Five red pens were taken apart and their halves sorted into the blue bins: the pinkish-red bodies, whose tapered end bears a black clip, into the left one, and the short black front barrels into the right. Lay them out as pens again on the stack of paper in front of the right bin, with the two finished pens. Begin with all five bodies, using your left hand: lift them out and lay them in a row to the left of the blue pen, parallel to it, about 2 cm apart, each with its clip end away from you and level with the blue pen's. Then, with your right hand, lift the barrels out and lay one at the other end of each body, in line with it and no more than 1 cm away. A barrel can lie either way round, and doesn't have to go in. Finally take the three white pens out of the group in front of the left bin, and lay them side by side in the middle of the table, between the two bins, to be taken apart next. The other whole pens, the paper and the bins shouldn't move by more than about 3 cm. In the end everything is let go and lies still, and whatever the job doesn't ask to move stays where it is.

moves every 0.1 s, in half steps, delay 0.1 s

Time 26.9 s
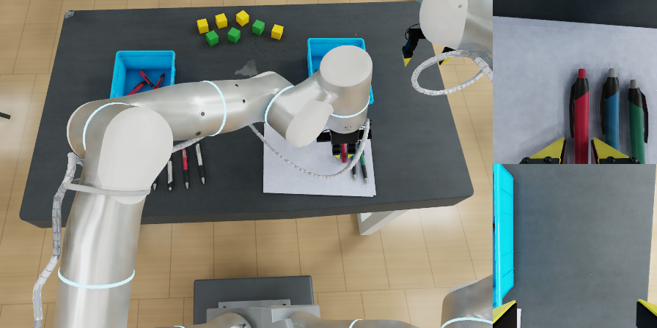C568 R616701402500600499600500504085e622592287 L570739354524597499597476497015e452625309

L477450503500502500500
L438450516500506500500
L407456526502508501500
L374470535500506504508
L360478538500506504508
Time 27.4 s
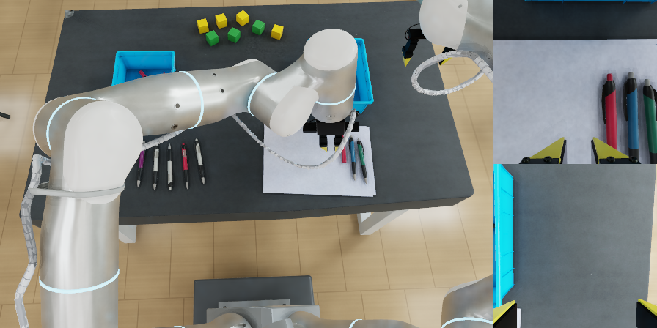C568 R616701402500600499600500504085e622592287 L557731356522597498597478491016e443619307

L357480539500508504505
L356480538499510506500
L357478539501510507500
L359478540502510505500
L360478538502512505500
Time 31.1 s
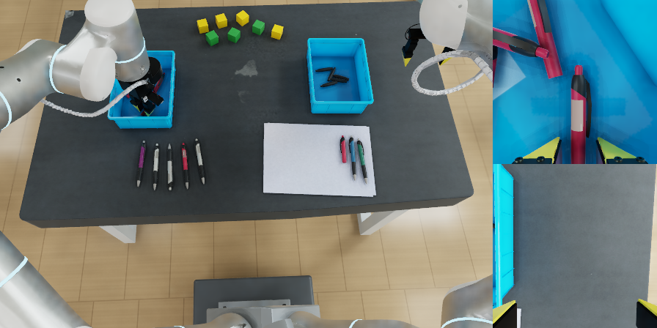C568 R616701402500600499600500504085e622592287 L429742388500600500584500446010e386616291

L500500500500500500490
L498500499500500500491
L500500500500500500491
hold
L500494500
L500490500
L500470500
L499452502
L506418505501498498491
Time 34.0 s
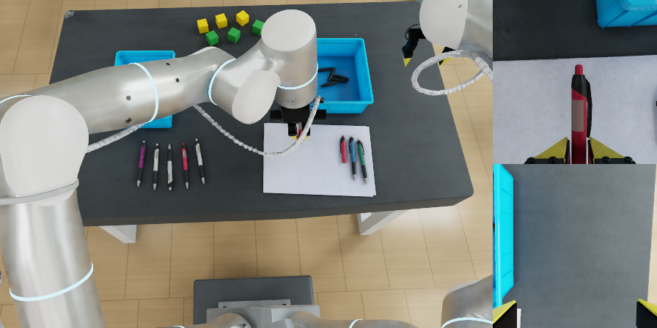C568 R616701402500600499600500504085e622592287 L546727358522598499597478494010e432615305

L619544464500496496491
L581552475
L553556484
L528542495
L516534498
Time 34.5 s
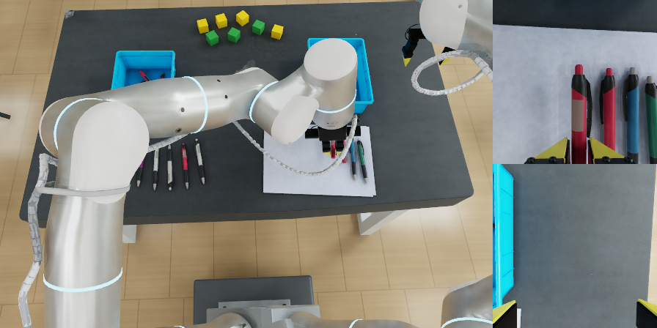C568 R616701402500600499600500504085e622592287 L563736353524597499597476495010e447622308

L506522501
L504514502
L501504503
hold
hold
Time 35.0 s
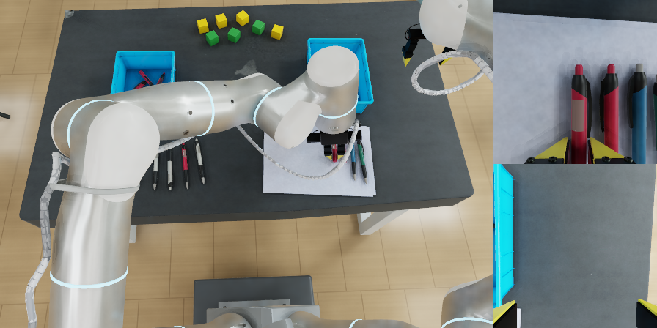C568 R616701402500600499600500504085e622592287 L565741353524597499597476495010e449624309

hold
L501500503500498500514
L501500503500498500505
hold
hold
hold
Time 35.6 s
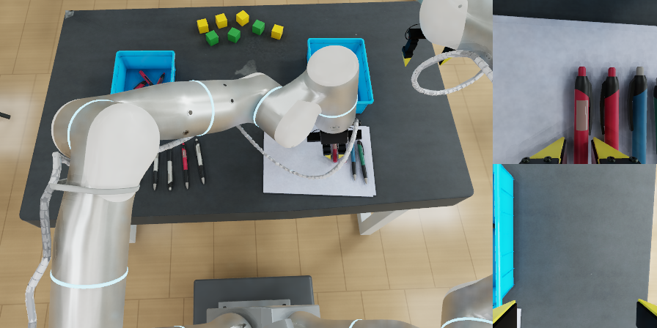C568 R616701402500600499600500504085e622592287 L565741354524597499597476496015e449624309

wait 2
L499496497
L499494497
L496484498
L494476499
L482458505500506500500
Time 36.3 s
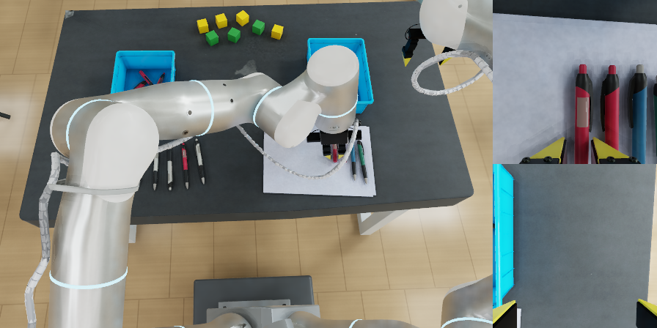C568 R616701402500600499600500504085e622592287 L564739353524597499597476496015e447623309

L473442507500512500500
L439436529502522501500
L407440546502532501500
L382458563502536501508
L372474570503540503508
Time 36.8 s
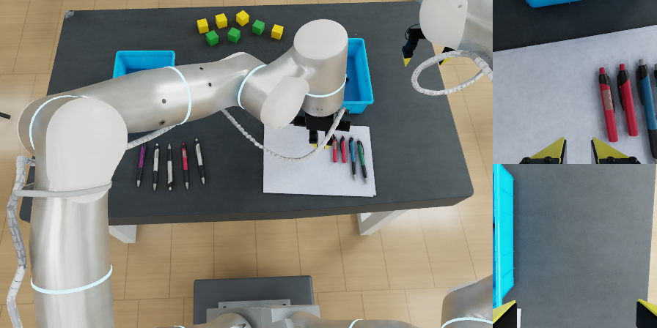C568 R616701402500600499600500504085e622592287 L548728358520598493593478470017e437618307

L372482570503546503505
L377482568503550503500
L380482567503550503500
L382482567505552502500
L385482566505554502500
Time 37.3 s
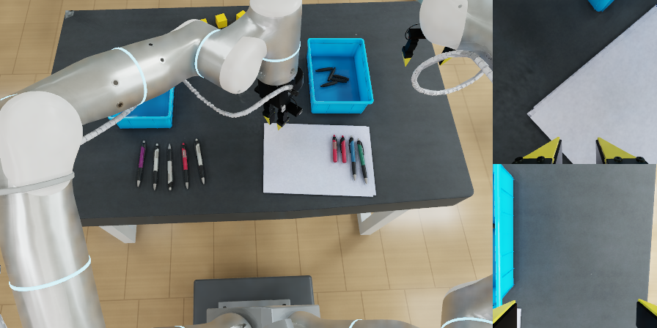C568 R616701402500600499600500504085e622592287 L517726372511599487566483427022e423618307

L384482564505554502500
L384484564507556503500
L383484561508556501500
L383484559506556501500
L382484558506556501500
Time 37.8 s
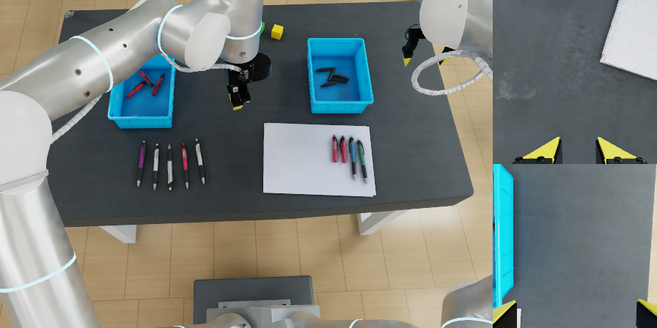C568 R616701402500600499600500504085e622592287 L492724385503599488521488403022e414618306

L382486558506556501500
L381486556507554499500
L378486557507552499500
L373486557507552499500
L373486559506550496500
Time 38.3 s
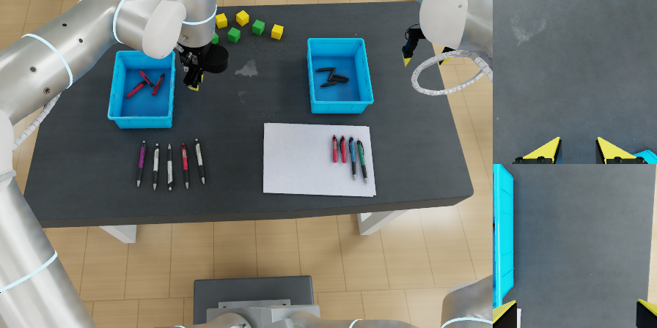C568 R616701402500600499600500504085e622592287 L465722399497600494466493406022e402619302

L371488558506548496500
L365490560506542496500
L364490559503540497500
L381508554503530497500
L398524546503520497500
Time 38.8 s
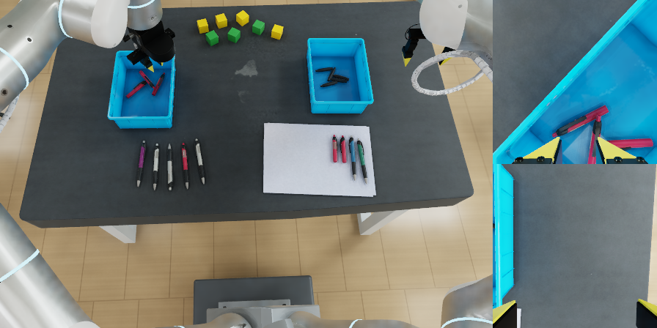C568 R616701402500600499600500504085e622592287 L436720413499600499427498431022e390622300

L439536523501514498500
L469536510500506500500
L495522502
L503510499
hold
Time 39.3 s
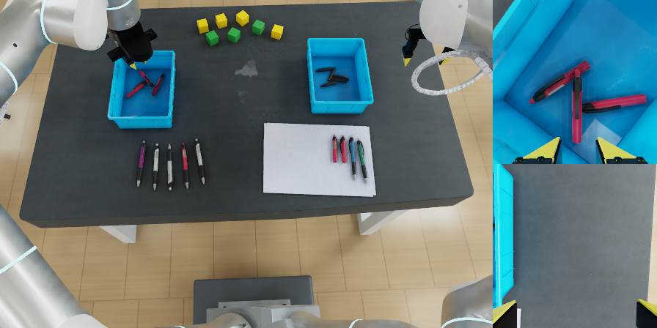C568 R616701402500600499600500504085e622592287 L425726418499600500422500438022e385627301

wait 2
L500510500
L500522500
L498546499
L499566497
L498566495
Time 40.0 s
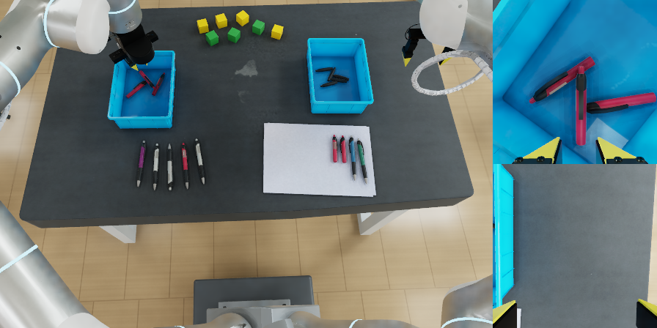C568 R616701402500600499600500504085e622592287 L425730419500600501421501438022e385629301

L499556493
L500536496
L499526497
L499518497
L499512497
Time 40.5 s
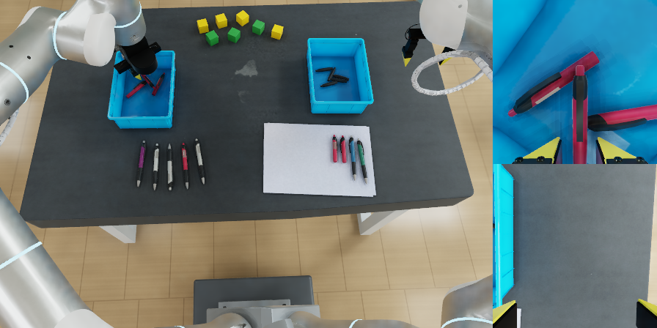C568 R616701402500600499600500504085e622592287 L425740418500600500421500438022e385633304

L501506498500500500478
L500504500500500500478
L498504499500500500490
L498504499500500500491
L498502499500500500491
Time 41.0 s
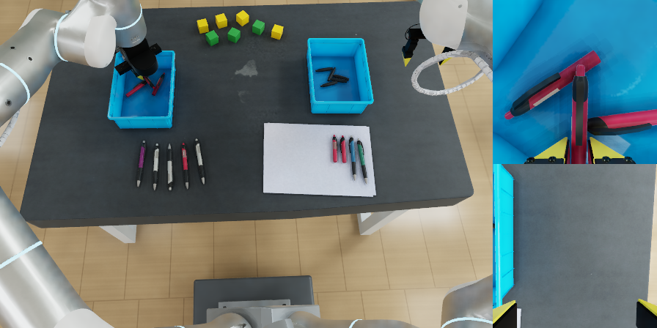C568 R616701402500600499600500504085e622592287 L425741418500600501421500438010e385634304

hold
hold
hold
hold
hold
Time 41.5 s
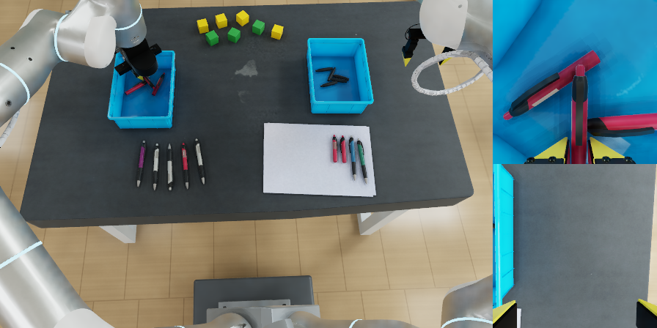C568 R616701402500600499600500504085e622592287 L425741418500600500421500438010e385634304

hold
L500494500
L500490500
L501472498
L503454499
L519424497
L534406493
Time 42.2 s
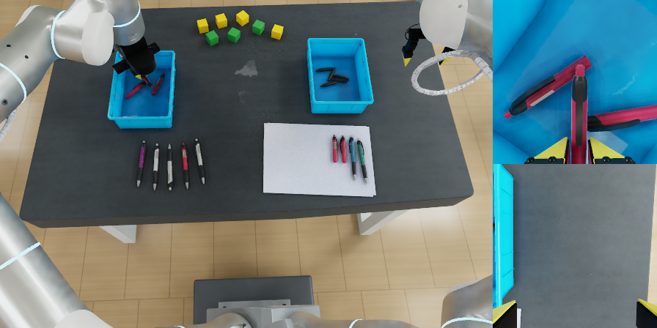C568 R616701402500600499600500504085e622592287 L424737417499600499421499438010e385631303

L568408480503494499491
L592418467502486501491
L616446451499474502491
L628464446499464502491
L629484442497458503491
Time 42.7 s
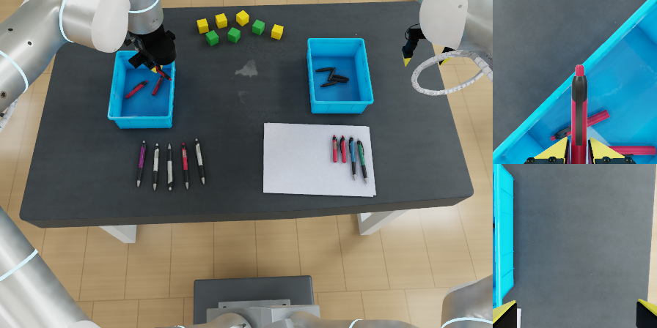C568 R616701402500600499600500504085e622592287 L442721409499600499435499424010e390622299

L628496439494454504491
L627506443494450504491
L623510446495448502491
L619512444493446501491
L615514444493442501491
